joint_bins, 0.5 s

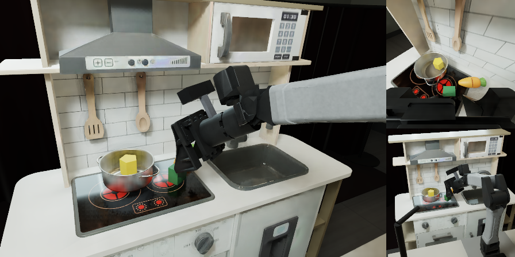R joints 4 91 70 -17 -23 -17, 428 84 56, 69 44 -57, 53 -85 0, 63. Camera -23 300 355, 82 -41 -39, -43 -90 5

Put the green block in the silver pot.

133 138 128 138 133 129 217
